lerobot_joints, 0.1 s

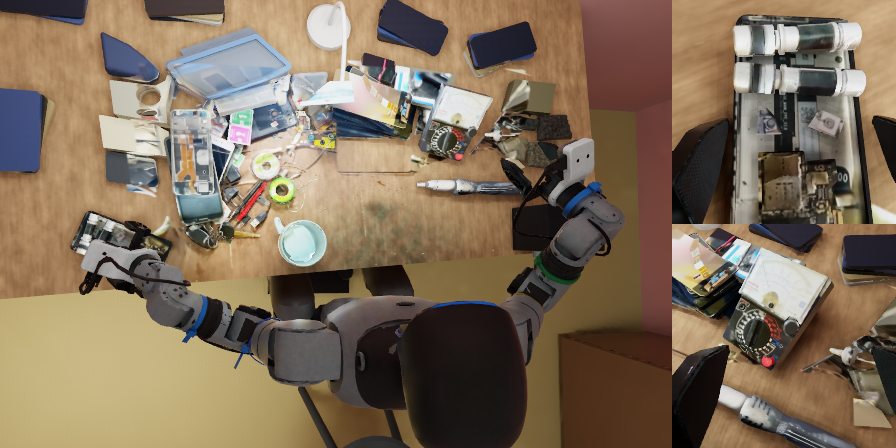R joints -20 -43 -32 -23 -12 79 82, 290 -276 181, 73 32 -60, 37 -93 -5, 82. L joints -4 20 69 -14 -37 73 23, 142 442 22, 35 59 -72, 91 -41 11, 82. Camera 149 199 858, 3 -19 -98, -2 -98 19
{"right_j1.pos": -20.3, "right_j2.pos": -42.8, "right_j3.pos": -32.0, "right_j4.pos": -22.8, "right_j5.pos": -12.2, "right_j6.pos": 78.8, "right_j7.pos": 81.8, "right_grip.pos": 100, "left_j1.pos": -4.0, "left_j2.pos": 20.4, "left_j3.pos": 68.7, "left_j4.pos": -13.6, "left_j5.pos": -37.1, "left_j6.pos": 73.5, "left_j7.pos": 23.5, "left_grip.pos": 100}

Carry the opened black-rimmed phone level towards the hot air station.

{"right_j1.pos": -20.3, "right_j2.pos": -42.8, "right_j3.pos": -32.0, "right_j4.pos": -22.8, "right_j5.pos": -12.2, "right_j6.pos": 78.8, "right_j7.pos": 81.8, "right_grip.pos": 100, "left_j1.pos": -4.9, "left_j2.pos": 20.1, "left_j3.pos": 66.7, "left_j4.pos": -12.7, "left_j5.pos": -36.1, "left_j6.pos": 73.3, "left_j7.pos": 25.8, "left_grip.pos": 100}
